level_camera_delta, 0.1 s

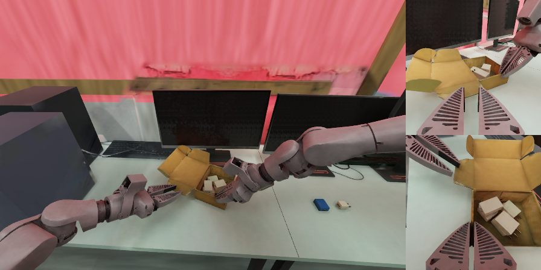R 63 553 405, -52 82 24, 41 0 91, 6. L -102 521 414, 68 42 60, 66 0 -75, 30. Base. Camera 607, 0 54 84, 100 -1 0

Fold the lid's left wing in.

R500500500500500500496 L502499501500500500493 B500500500
